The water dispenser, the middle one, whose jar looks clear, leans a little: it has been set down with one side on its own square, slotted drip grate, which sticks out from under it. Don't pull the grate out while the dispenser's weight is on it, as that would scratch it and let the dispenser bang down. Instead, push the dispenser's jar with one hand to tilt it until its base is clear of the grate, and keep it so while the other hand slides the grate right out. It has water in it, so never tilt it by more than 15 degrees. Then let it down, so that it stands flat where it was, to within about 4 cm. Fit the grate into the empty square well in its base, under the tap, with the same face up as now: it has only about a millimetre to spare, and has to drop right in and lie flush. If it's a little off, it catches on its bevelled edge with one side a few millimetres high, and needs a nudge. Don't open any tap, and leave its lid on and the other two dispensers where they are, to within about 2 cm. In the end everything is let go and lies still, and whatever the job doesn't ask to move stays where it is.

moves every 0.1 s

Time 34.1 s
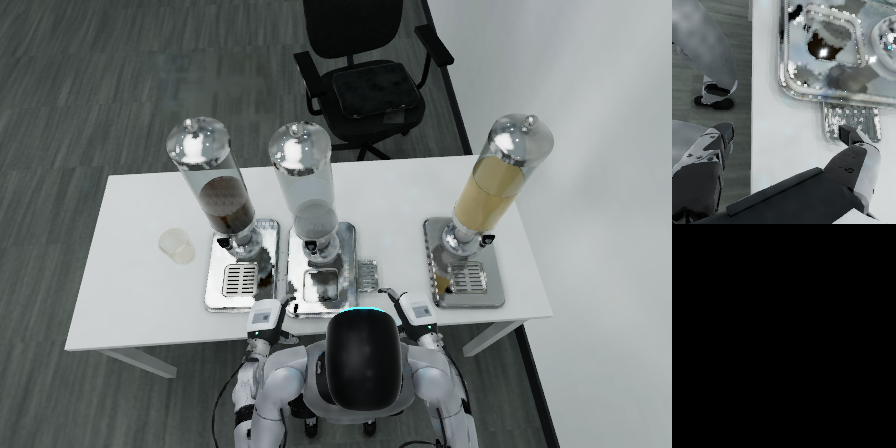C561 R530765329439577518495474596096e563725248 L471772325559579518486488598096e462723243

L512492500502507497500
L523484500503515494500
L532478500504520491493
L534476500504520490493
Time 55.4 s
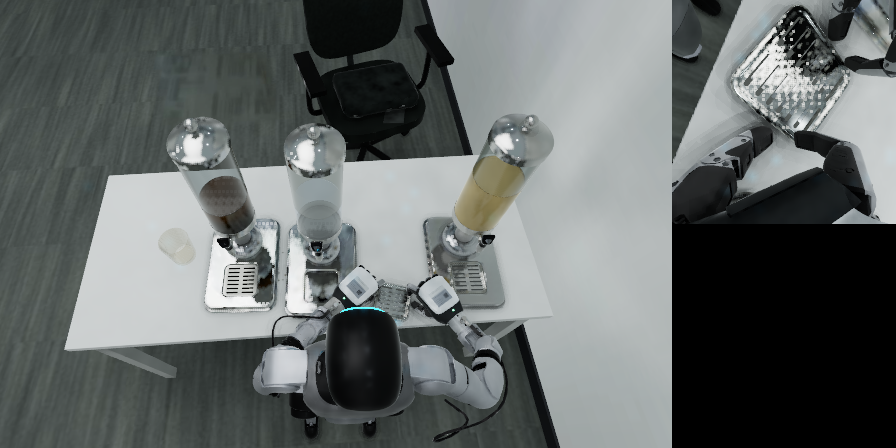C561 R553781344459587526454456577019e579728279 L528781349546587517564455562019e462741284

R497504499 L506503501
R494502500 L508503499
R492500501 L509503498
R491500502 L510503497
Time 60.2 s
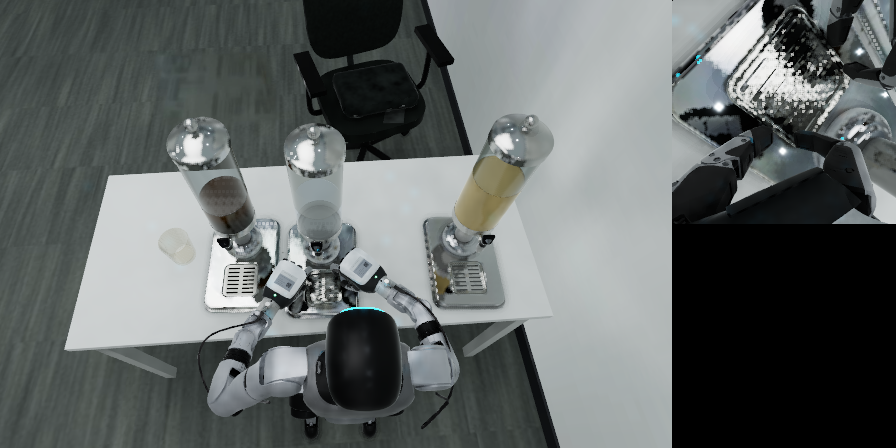C561 R501772355458590513433460562019e562739292 L477773353536589528543457580019e442728272

R487492503501497503500 L501495512
R487492501501497504500 L501494510
R488491499501497503500 L501493508
R488491497501497503500 L502493505
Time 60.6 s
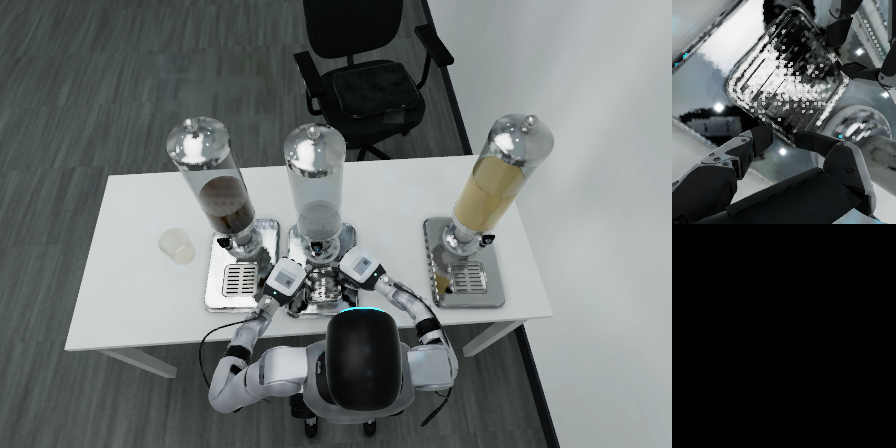C561 R500773357458590512433460562019e562739294 L476773355536589528543458580019e442728274

R488490497502497503500 L502492506
R488490497502496503500 L502492506
R488490497502496503500 L502492506
R488490497502497503500 L502492506
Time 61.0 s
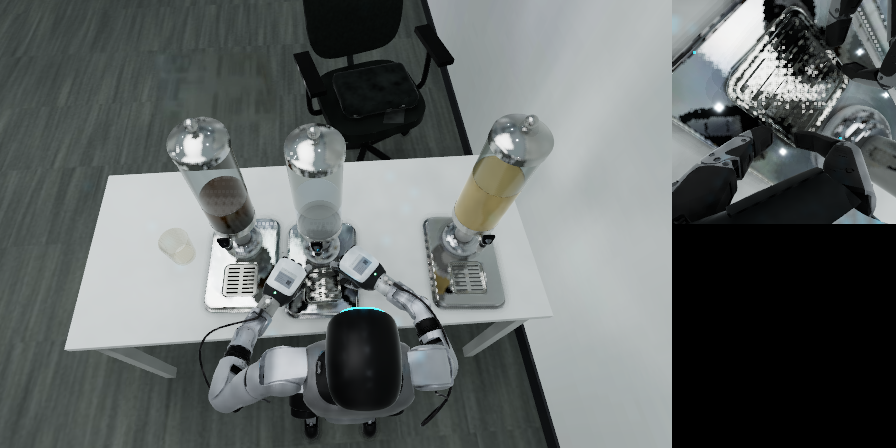C561 R500773357458590512433460562019e562739294 L476774355536589528542458580019e442728274

R488491496502497503500 L502492506502500498500
R488491496502497503500 L502492506503500498500
R488491496502496503500 L502493504
R488491496502496503500 L502493504
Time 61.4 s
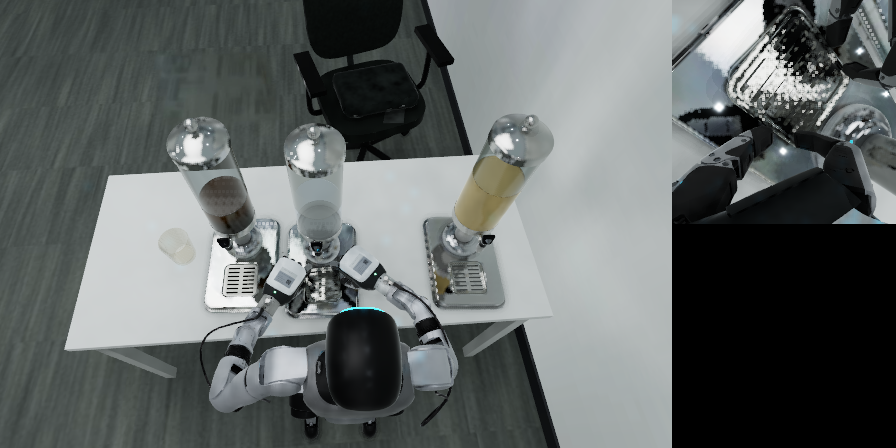C561 R500773357458590513433460562018e562739294 L476773355536589528542457580019e442728274

R488491495501496503500 L502493504
R488491495501496503500 L502493503
R488491495502496503500 L502493503
R488490496502496503500 L502493503
R488491496502497503500 L502493503
R488491496502497503500 L502493504
R488490496502496503500 L502494503
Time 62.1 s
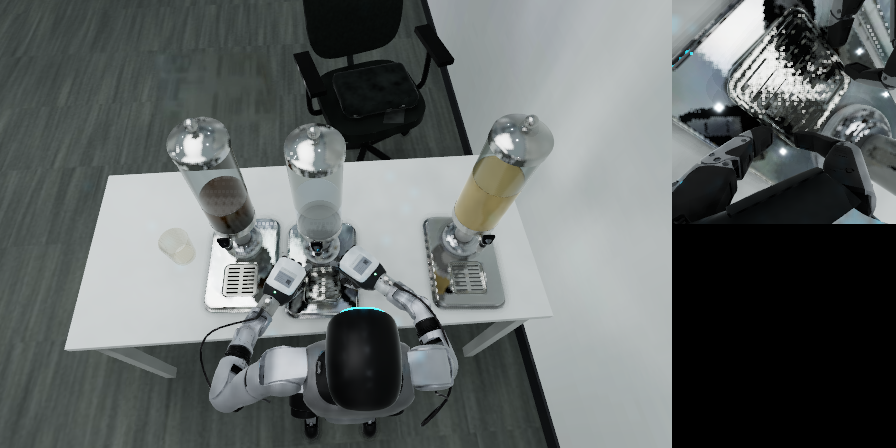C561 R500773357458590513433460562018e562739294 L476773356537589529542457580019e442728274

R488491496502496503500 L502494503
R488491496502496503500 L502494503
R488490496502496503500 L502494503
R488491496502496503500 L502494503
R488491496502496503500 L502494502
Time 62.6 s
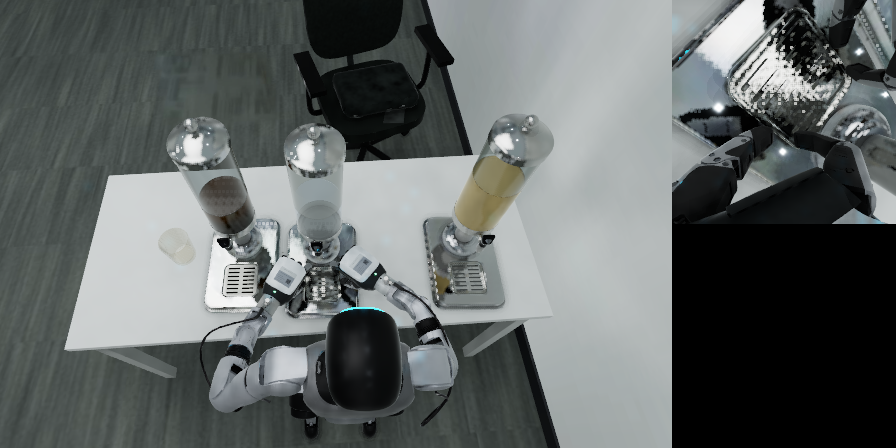C561 R500773357458590513433460562018e562739294 L476773356537588529541456580019e442728274

R488491496502496503500 L502496502
R488491496501496503500 L502497501
R488490496502496503500 L502498501
R489491496501497503500 L502498500
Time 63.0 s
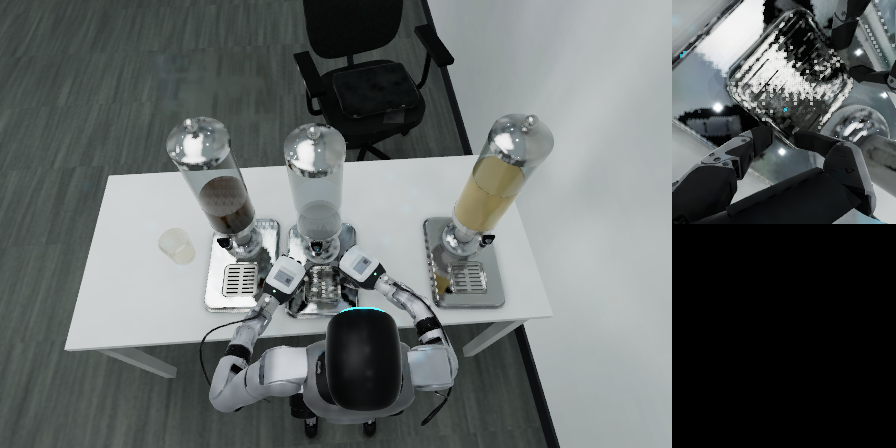C561 R500772357458590513433459562018e562739294 L476772356537588530541456580019e442728274

R489492496501497503500 L502499500
R489492496501497503500 L502499500
R489492496501497503500 L502499500
R489492496501497503500 L502499500
R490492496501497503500 L502499500
R491492496501497503500 L503499499
R492492497501498503500 L504499499
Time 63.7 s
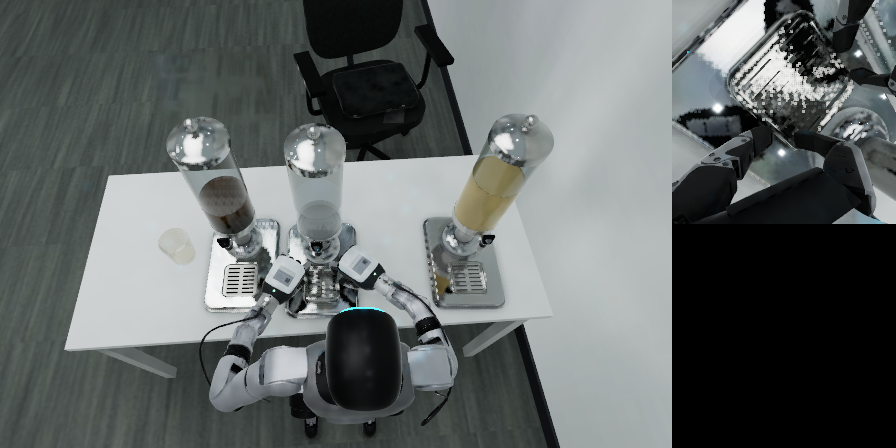C561 R500772357457590512433459562018e562739294 L476772357536588531541456580019e442728274

R492493497501498502500 L504499498
R492493497501498502500 L504499498
R493493497501498502500 L504499498
R493494497501498503500 L504499498
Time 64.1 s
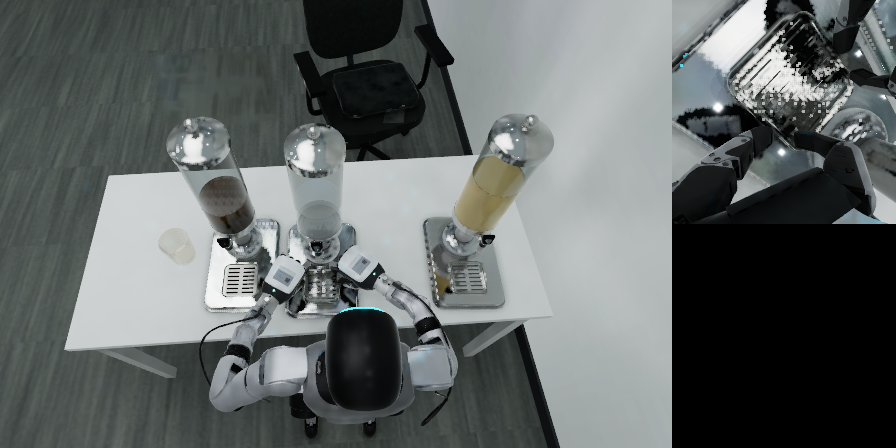C561 R500772357458590512432460561018e562739294 L475772357536588531541455580019e442728274

R493494497501498503500 L504499498
R493494497501498503500 L504499498
R493494497501498503500 L504500498
R493494497501498503500 L504500498
R494495496501498503500 L504501496
R495496495501497503500 L505502495
R495499495501497503500 L505505495
R495501496501498502500 L505509496
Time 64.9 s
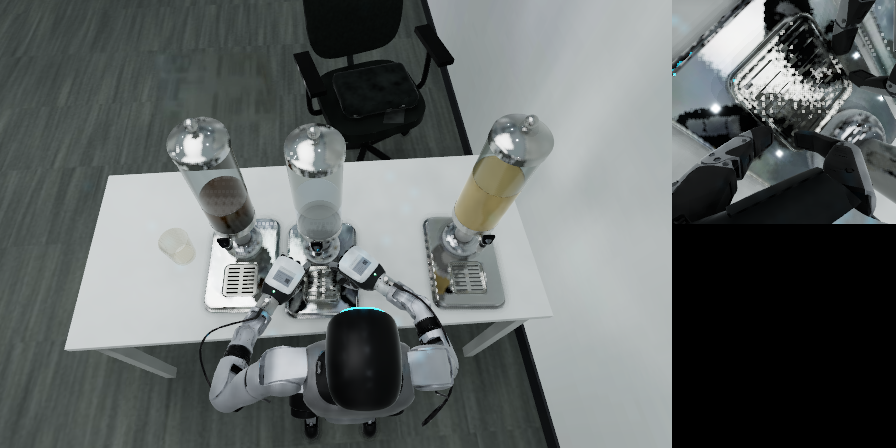C561 R500772356456589512432458561018e562739294 L475772357536588531541455580019e442729274

R495503497 L505513497
R494504498 L505515497
R495504498 L504512497
R495503498 L504508497
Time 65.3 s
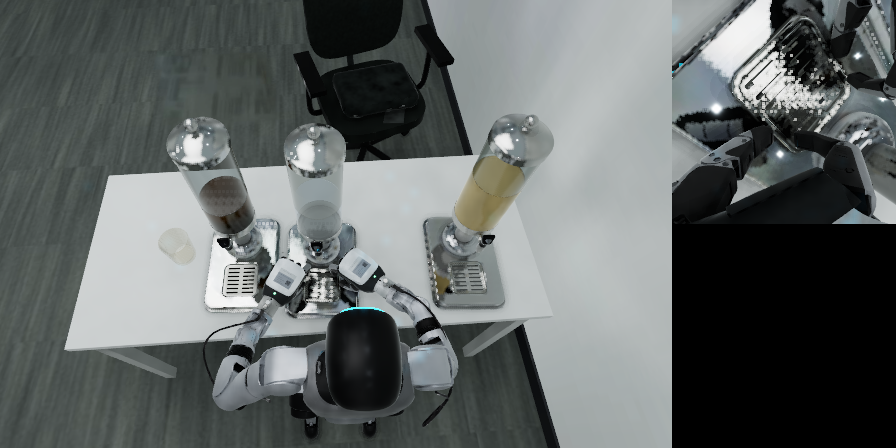C561 R500774356456589512432459560018e562739294 L476775357536588532540454579019e443730275

R499501500 L502503499
R502502501 L500502501
R505501501 L498500501
R509501502 L495499501
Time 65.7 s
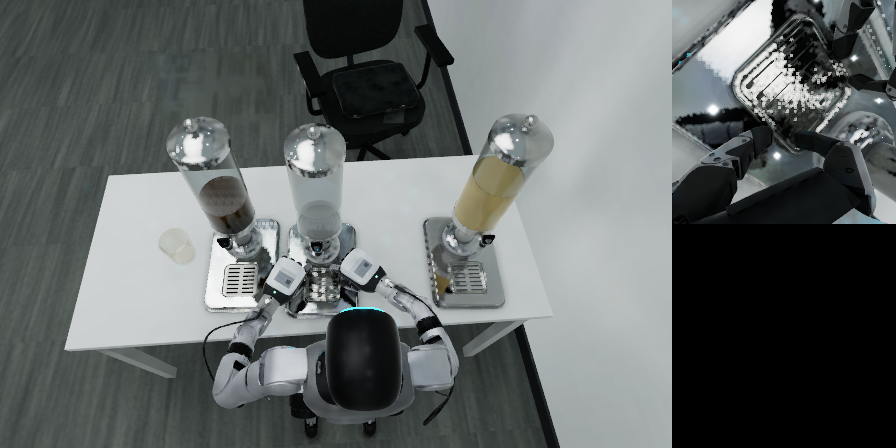C561 R500775356455588512432457559018e562739295 L476775357538587530542454578019e443730276

R511499502 L491497501
R513498503 L486497502
R515495503 L481496504499497502500
R518496505 L476496506500495503500
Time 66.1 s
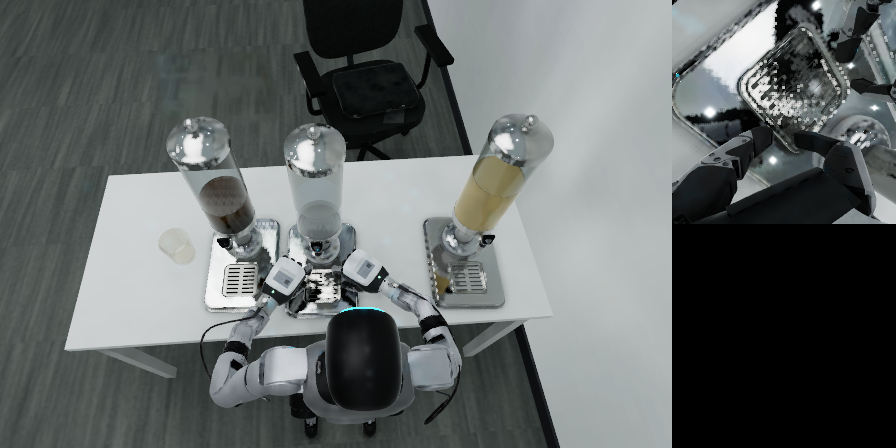C561 R502773355453587511431455557018e564738295 L477773356541586528544454577019e442728276

R517494505500503498500 L476496504500495503500
R514494502499502498500 L478495502499495503500
R513493499499502498500 L481493499499496503500
R512492497500503499500 L483491498500496503500
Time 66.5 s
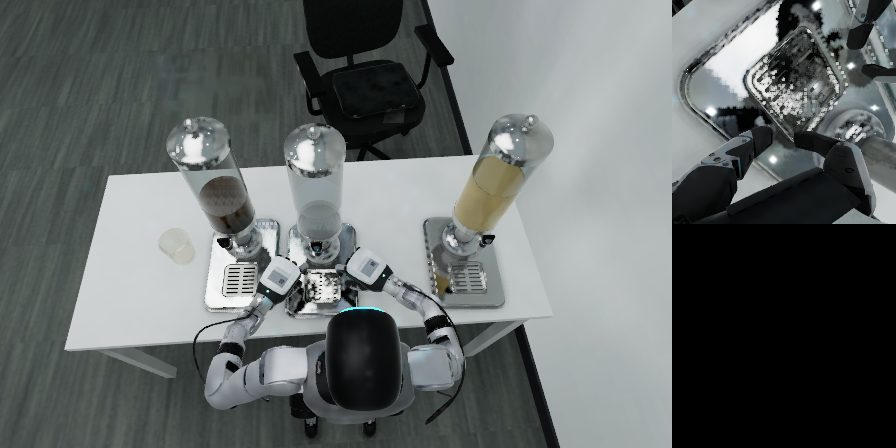C561 R504770354452587510431456557018e566737294 L474770355542586529543454577019e440726275

R510495500500503499500 L484496500500496504500
R509498503500503498500 L485499503500495504500
R509502505500503497500 L485502505499495504500
R509502505500503498500 L484503505499495504500
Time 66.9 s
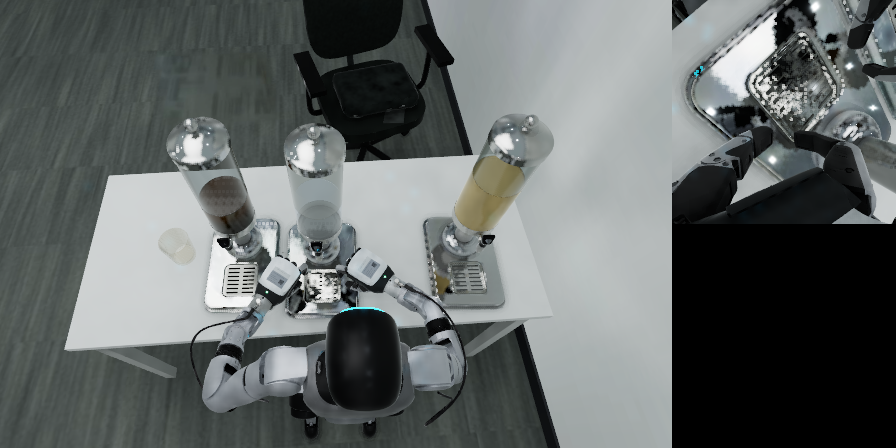C561 R504768353452587510431455557018e567737293 L474768354541586529544453577019e439725274

R509503505500503498500 L485504505499495503500
R509503505499503498500 L485504505499495503500
R509503505499503498500 L485504505499495504500
R509503504499503498500 L485504505499495504500
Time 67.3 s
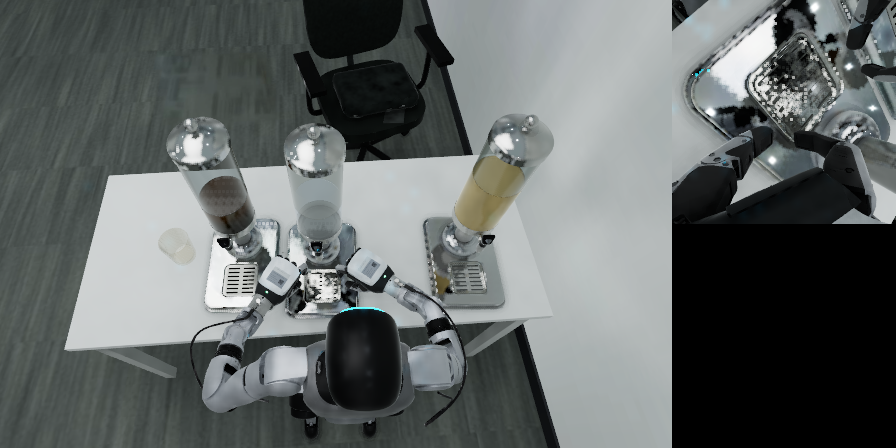C561 R504768353452587510431455557018e567737293 L474768354541586529543453577019e439725274

R510504505500503497500 L485504505499495504500
R510504505500503497500 L485504504499496503500
R510504505500503497500 L485504504499496503500
R509504505500503498500 L485504504499495503500
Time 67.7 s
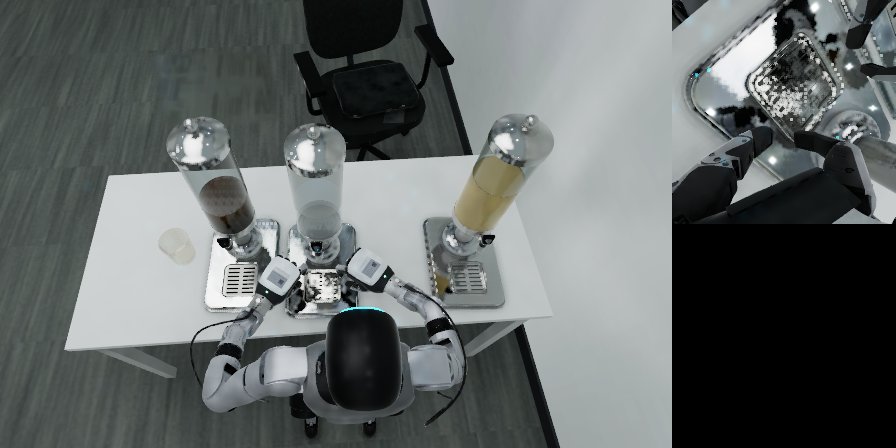C561 R504768353452587510431455557018e567737293 L474768354541587528544454577018e439725274

R509504504500503498500 L485503505500495504500
R510504505500503497500 L485503505500495504500
R510505505500503497500 L485503505500496503500
R510505504500503497500 L485504504499496503500
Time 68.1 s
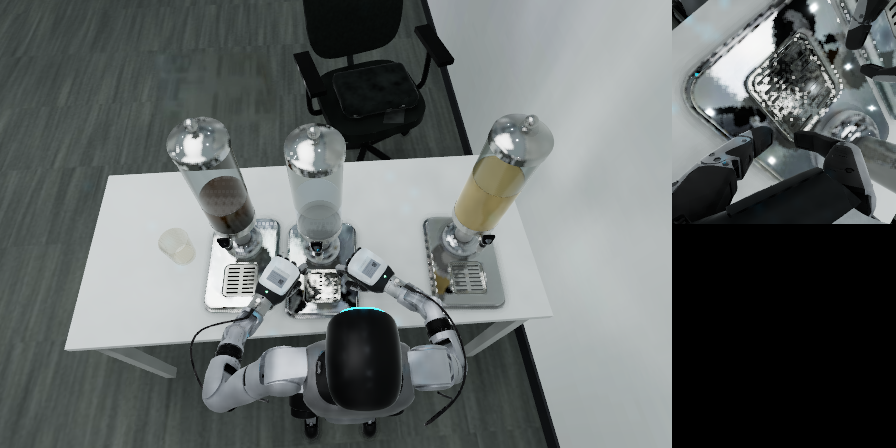C561 R504768353451587510431455557018e567737293 L474768354542586529543453577018e439725274

R510505504500503497500 L485505504499495504500
R510505505500503497500 L485504504499495504500
R509504505500503497500 L485504504499495504500
R510504505500503497500 L486504504499496504500
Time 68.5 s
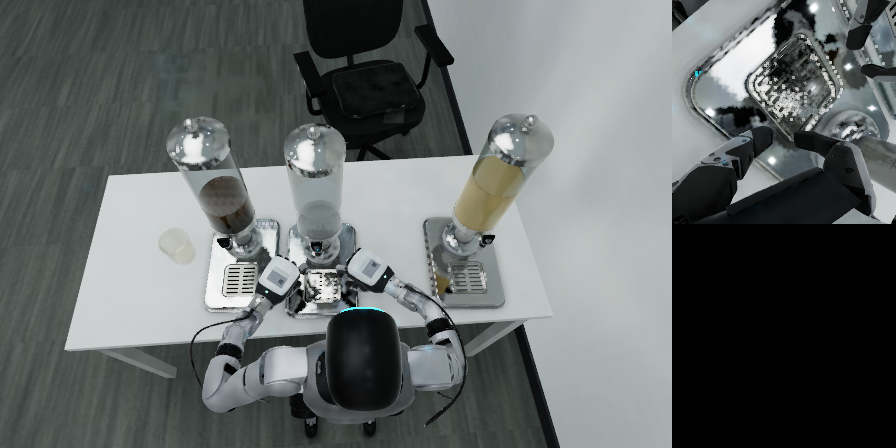C561 R504768353451587510431455557018e566737293 L474768354541586529543453577018e439725273

R510504505500503497500 L485504504499496503500
R497506503500504496500 L483502498498494504507
R484508501500505496500 L480500492496492504507
R480511501500506495500 L479497488495491504510
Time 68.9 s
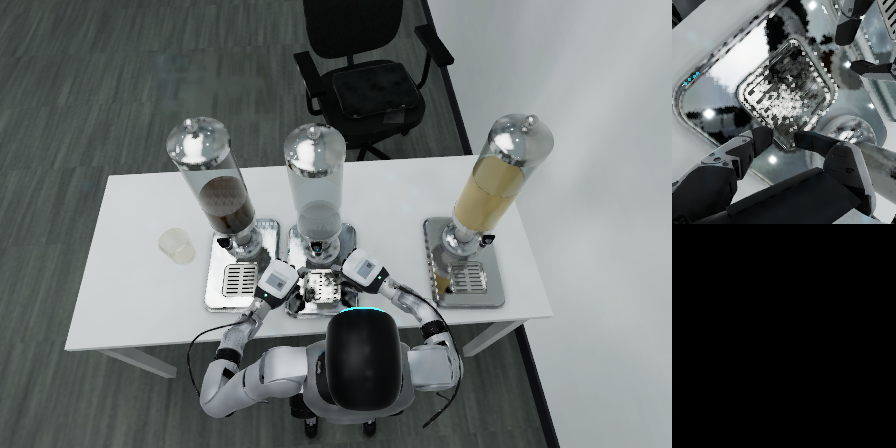C561 R499768352452587512432455558018e564739292 L473768350541587527542456580020e439724270

R482512500500505495500 L479494490496491504510
R492514501500504495500 L479494490496491504513
R500515502499503495500 L479495490496491504511
R505515501499503496500 L479496489495491504514
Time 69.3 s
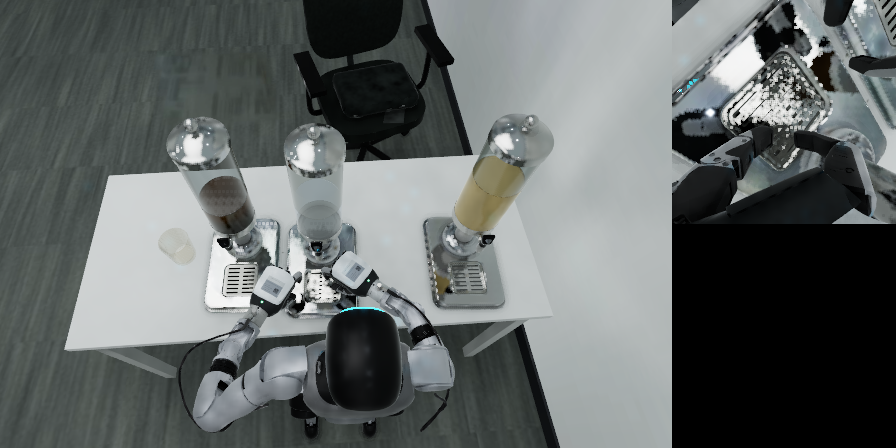C561 R494771352454588513433456559018e560741290 L470766344539589524537461584032e438719264

R506516502499502497500 L479495489496491504511
R506516502500502497500 L479495488495491504514
R506517502499502496500 L480496488495491504512
R505516503500502497500 L480496488495492505514
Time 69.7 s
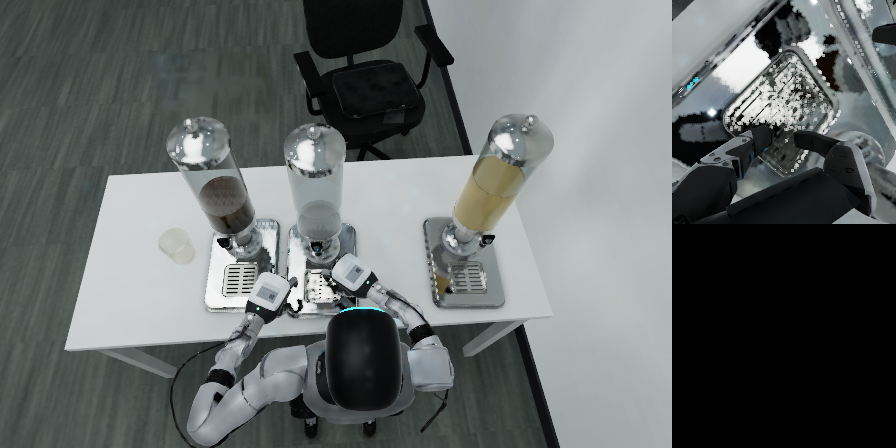C561 R494774352454588513433456560018e559741291 L468763339537590522531466588047e438714258

R505515503500502497500 L479496487495492505511
R505515504499501496500 L482499493497493505507
R507516504498501495500 L484501499498495504500
R507517504498501495500 L486504502499496504500
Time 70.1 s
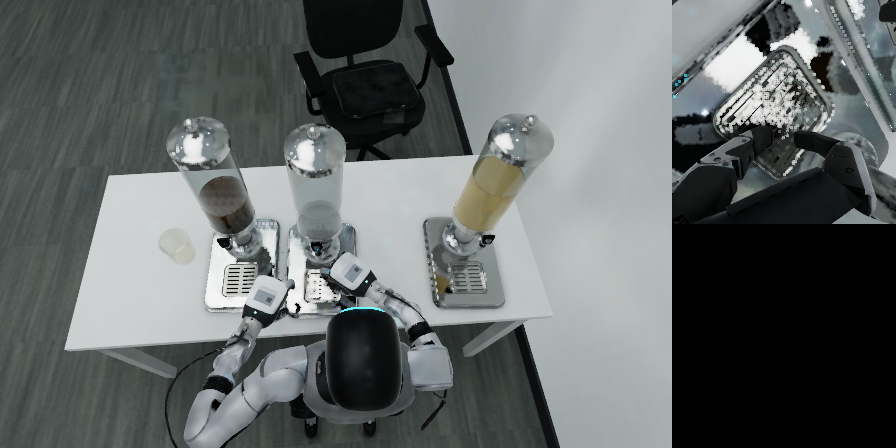C561 R493774353452586514433453558018e558741292 L467761336536591521529467590052e439711254

R507517503498501495500 L486506501498496504500
R507517503498501494500 L486507500498496504500
R507517502497501494500 L486507500498496504500
R505517501497502494500 L486507500498496504500
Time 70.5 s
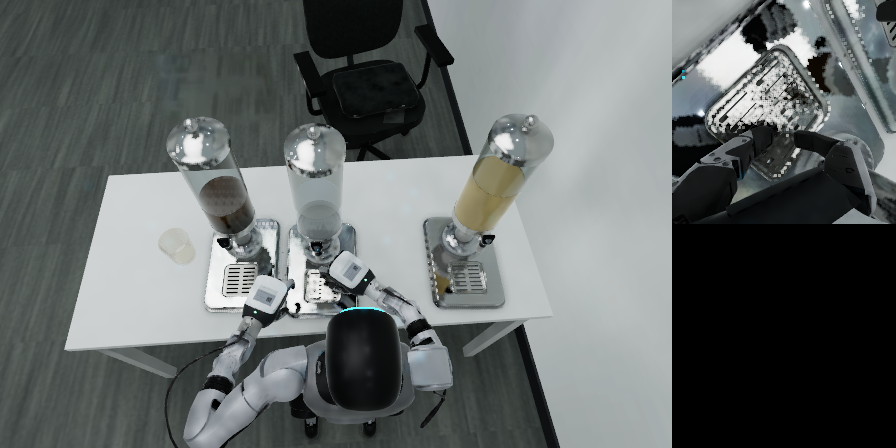C561 R491774354451586514433452557018e558741294 L467761336536591522529467590052e439711255

R504517501497502494500 L486507500498496504500
R505516501497502493500 L486507500498496504500
R506514499497501494500 L488506500498497504500
R508507498497502494500 L492504500498498503500
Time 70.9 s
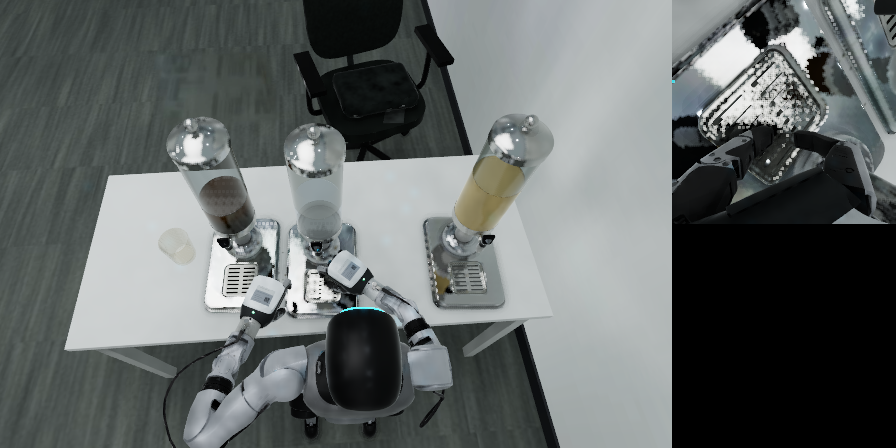C561 R491774354452587514433453558018e557741294 L464762336533592521527469591052e439711254

R510501497497502494500 L496502500
R511494496498502495500 L497501499
R511489497499501497500 L498501499
R514487498500502498500
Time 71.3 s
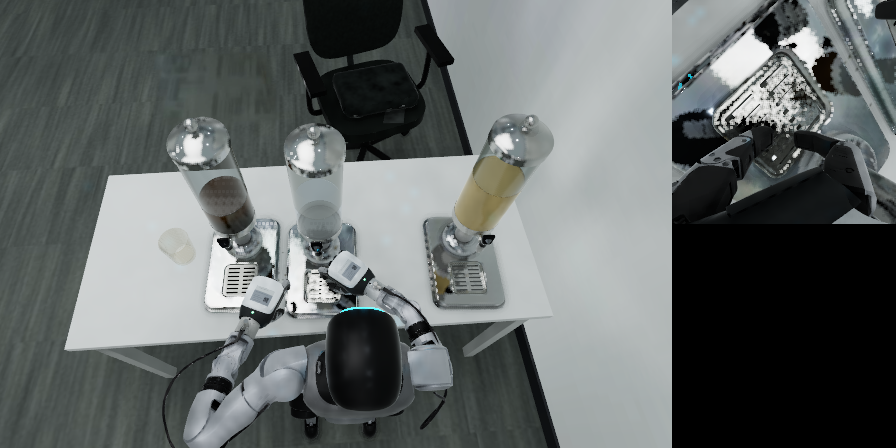C561 R492772352455589512431457558018e559741292 L463763336533592521526470592052e439711254

R516489496499503498500
R522490493498504498509
R527490491497504498509
R533490488496505498512
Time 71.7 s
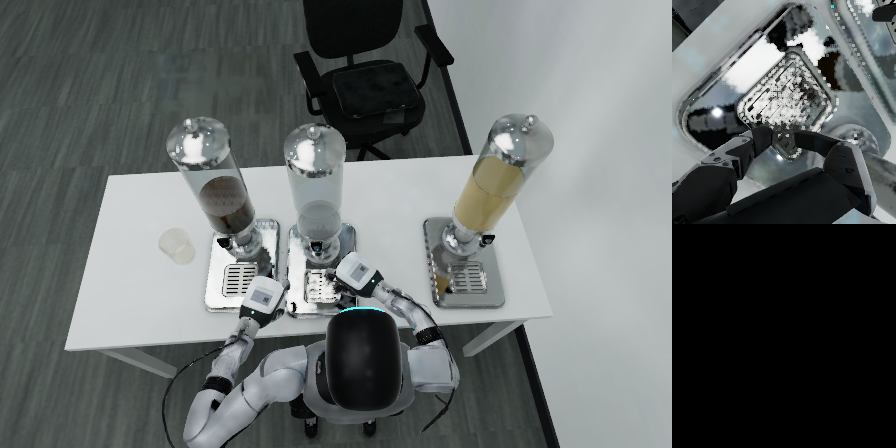C561 R499767349456589511432459561021e563740287 L463763336532592521527470592052e439711254

R537490486495506498512
R540491484495507498519
R539492486495506498516
R534494489496506498509
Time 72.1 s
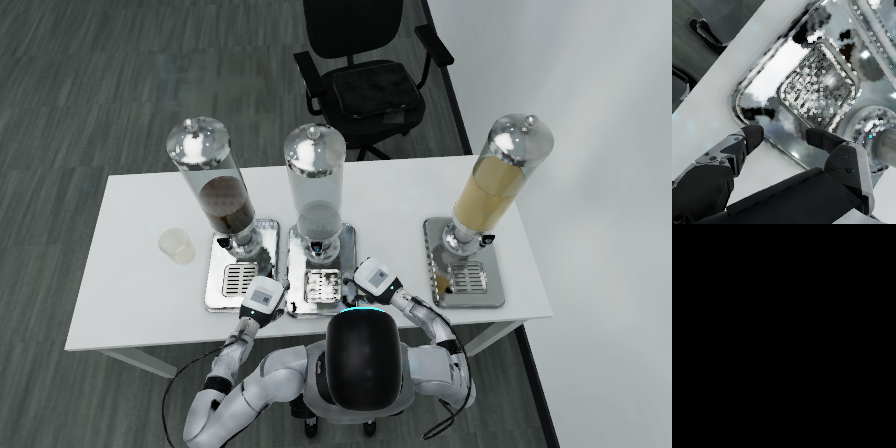C561 R511764343457590508436464568039e570736279 L463763336532592521527470592053e439710254

R528495491497505498518
R525498492497505498517
R523500494497504498509
R520501495497504498500
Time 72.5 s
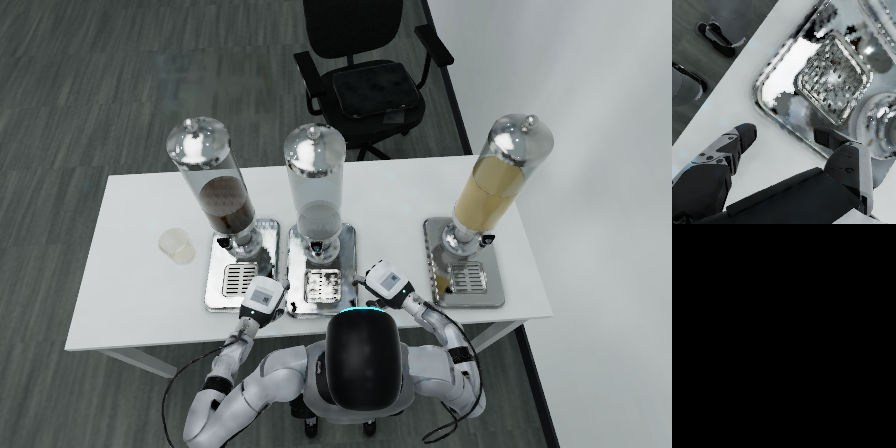C561 R517762340457590507439465571053e573733275 L463763336532592521527470592053e439710254

R518502496498503498500
R516502497498503498500
R516502497498503497500
R516503497498503497500
